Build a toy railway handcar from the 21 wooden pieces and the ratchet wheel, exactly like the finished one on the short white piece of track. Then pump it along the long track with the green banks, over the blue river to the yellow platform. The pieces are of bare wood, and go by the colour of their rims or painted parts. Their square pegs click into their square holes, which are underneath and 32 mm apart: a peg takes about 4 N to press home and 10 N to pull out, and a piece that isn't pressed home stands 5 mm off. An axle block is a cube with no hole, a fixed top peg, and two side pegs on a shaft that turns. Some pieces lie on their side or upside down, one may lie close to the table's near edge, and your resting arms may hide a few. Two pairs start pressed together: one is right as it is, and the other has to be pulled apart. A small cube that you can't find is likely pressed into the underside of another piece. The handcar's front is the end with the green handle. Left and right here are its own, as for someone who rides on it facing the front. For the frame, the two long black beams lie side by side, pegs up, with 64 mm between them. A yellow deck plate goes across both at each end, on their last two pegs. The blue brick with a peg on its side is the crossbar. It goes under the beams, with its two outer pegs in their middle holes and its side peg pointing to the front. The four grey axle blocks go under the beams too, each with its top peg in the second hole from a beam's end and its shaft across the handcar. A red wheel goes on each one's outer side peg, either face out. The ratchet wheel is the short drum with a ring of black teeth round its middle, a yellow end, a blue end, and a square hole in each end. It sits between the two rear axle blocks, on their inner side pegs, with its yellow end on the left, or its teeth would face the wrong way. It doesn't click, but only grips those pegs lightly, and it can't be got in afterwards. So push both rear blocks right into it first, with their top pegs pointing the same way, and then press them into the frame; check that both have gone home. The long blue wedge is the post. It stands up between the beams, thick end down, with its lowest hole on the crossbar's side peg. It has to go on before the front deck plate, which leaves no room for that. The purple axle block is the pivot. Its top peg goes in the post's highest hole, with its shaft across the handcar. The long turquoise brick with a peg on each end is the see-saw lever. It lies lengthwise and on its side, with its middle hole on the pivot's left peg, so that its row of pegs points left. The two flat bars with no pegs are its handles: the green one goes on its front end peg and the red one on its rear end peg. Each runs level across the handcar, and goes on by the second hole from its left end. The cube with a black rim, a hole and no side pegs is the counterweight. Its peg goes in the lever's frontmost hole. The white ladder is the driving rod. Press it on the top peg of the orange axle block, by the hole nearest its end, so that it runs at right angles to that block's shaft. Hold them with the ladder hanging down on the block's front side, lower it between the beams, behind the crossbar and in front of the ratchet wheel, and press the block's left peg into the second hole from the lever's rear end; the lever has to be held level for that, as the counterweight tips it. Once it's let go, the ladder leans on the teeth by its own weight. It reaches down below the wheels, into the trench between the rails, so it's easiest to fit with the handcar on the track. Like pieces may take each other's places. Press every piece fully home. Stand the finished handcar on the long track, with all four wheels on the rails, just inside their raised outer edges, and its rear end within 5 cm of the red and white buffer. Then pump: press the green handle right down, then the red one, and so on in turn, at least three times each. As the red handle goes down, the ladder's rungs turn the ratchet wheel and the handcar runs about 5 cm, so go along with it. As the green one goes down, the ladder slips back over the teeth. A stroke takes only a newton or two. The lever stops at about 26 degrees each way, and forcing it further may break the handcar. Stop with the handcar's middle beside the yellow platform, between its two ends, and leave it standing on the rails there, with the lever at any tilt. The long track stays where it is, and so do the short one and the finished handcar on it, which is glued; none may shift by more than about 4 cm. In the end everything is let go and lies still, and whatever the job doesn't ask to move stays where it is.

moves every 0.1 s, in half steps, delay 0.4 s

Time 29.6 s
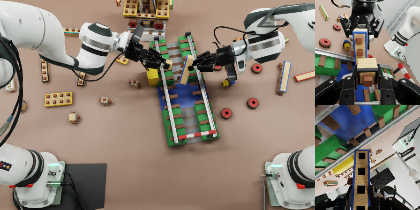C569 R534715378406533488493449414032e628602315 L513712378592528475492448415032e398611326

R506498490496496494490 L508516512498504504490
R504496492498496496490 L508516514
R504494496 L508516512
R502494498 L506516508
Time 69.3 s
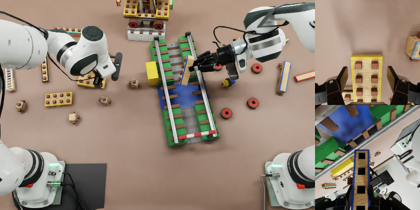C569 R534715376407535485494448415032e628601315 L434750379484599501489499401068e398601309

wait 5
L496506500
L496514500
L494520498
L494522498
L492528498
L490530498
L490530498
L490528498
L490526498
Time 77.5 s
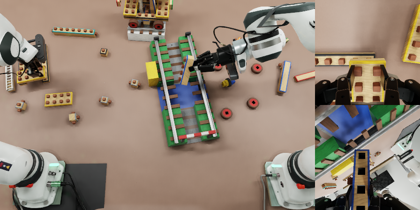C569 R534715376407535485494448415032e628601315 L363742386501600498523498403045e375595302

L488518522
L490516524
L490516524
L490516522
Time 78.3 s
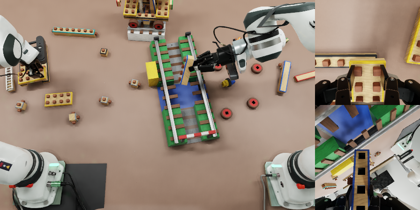C569 R534715376407535485494448415032e628601315 L363745387501600499523499403045e376596305

L502496500
L502494498
L502494496
L502494496
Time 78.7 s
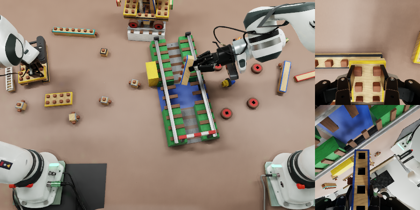C569 R534715376407535485494448415032e628601315 L361748389500600499522499403045e376597308

L502494496
L502494496
L502494496
L502494496
L502494496
L500496494500498496490
L498498492
L498500490
L498502490
L502504490
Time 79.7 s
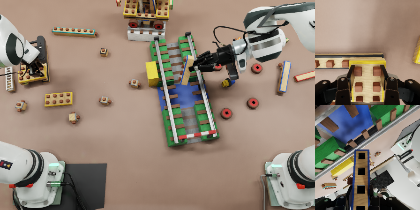C569 R534715376407535485494448415032e628601315 L361747389500600499523499403045e376597309

L504504492
L504506492
L504506492
L504508492
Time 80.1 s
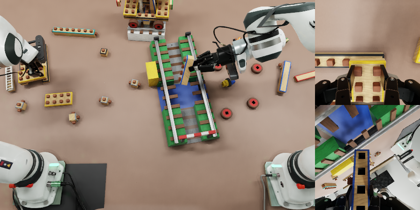C569 R534715376407535485494448415032e628601315 L361747389501600500523499403045e376597309

L504510492
L504510492
L502512492
L502512494
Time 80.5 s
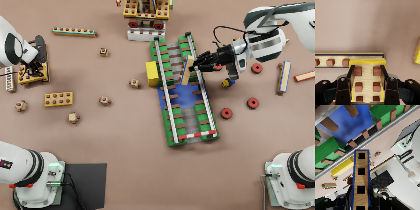C569 R534715376407535485494448415032e628601315 L361747389502600500524499403045e376597309

L502514494
L502516496
L500518496
L500516496
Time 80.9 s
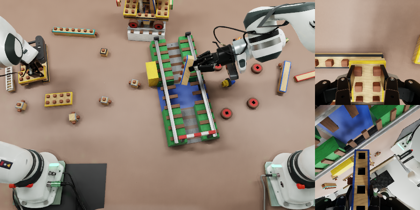C569 R534715376407535485494448415032e628601315 L361748389502600499524499403045e376597309

L498516496
L498516498
L498516498
L498516498
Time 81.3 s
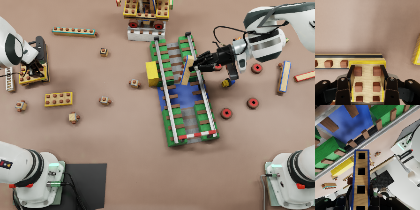C569 R534715376407535485494448415032e628601315 L361748389502600499524499403045e376597309

L498514498
L498514500
L498510502
L498506502
L498506500
L498506500
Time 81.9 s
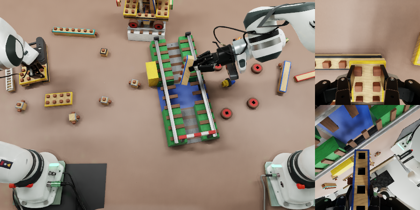C569 R534715376407535485494448415032e628601315 L361749388502600500523499403045e376598309

hold
L500498504
L500494506
L500494506
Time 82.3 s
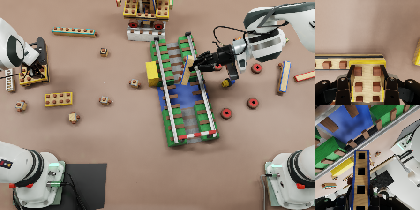C569 R534715376407535485494448415032e628601315 L361750388502600499523499403045e376598310

L500494506
L500496504
hold
hold
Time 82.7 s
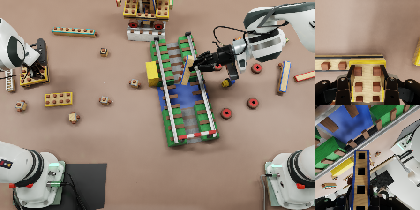C569 R534715376407535485494448415032e628601315 L361750388502600499523499403045e377598311

hold
hold
L500502498
L500506498
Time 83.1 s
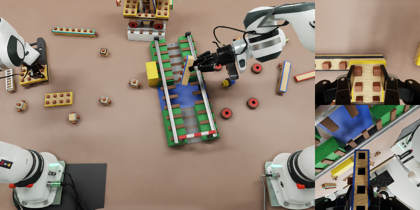C569 R534715376407535485494448415032e628601315 L361750389502600499523499403045e377598311

L500518490496500498490
L500526484494500500490
L500530480492502500490
L500528480492502500490
L500534476490502502490
L500538472490502504490
L500538472490502504490
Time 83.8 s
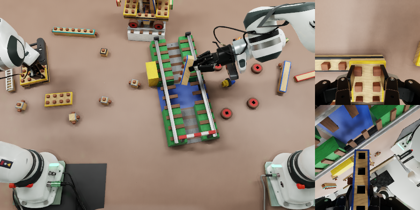C569 R534715376407535485494448415032e628601315 L361751388502600499523498403045e377598311

L500536472492502504490
L500536472492502504490
L500536472494500502490
L500536472494500502490
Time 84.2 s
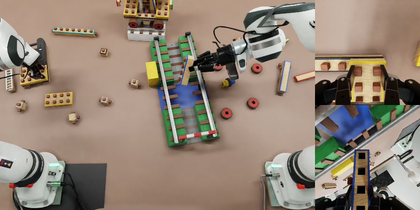C569 R534715376407535485494448415032e628601315 L361751388503600499523498403045e377599311

L500536472494500500490
L498534472492502500490
L498534472492502502490
L498534472492502502490
L498528478494500502490
L498520486496500502490
L498520486
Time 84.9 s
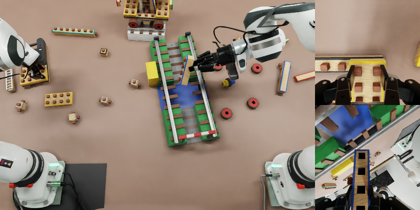C569 R534715376407535485494448415032e628601315 L361751388503600499523498403045e377599312

L498520486
L498520486
L498520486
L498520486
L498520486
L498520486
L498520486
L498520486
L498520486
L498520486
L498520486
L498520486
L500510492498500500490
L500500498502500498490
L500514486496500498490
L500526478490502498490
L500530474488502500490
L502536468488502502490
L502542462488502506490
L502540462490502506490
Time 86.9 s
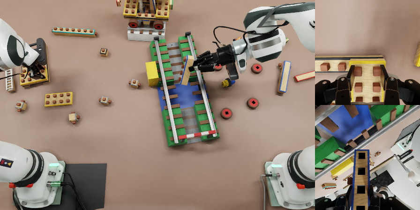C569 R534715376407535485494448415032e628601315 L361751388504600499523498403045e376599312

L502538462494500506490
L500534464496500502490
L500500500500500500490
hold
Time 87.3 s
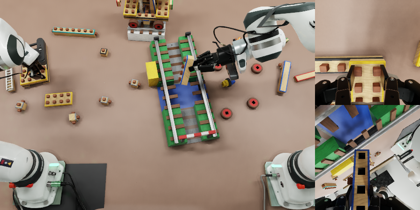C569 R534715376407535485494448415032e628601315 L361752388504600498523497403045e376599312

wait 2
L500500500500500500517
L500500500500500500517
L500500500500500500517
L500500500500500500511
hold
